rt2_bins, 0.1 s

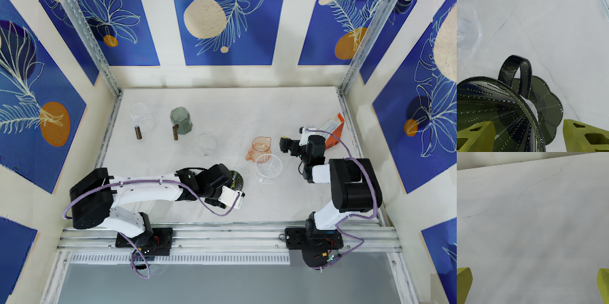R 386 -280 82, 89 14 -43, 8 -99 -14, 93. L 144 -1 84, 24 -48 -84, -85 32 -42, 49. Camera -207 -15 950, 52 2 -85, 0 -100 -2

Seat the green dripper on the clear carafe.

0 128 128 128 128 128 128 0 128 128 128 129 128 128 228
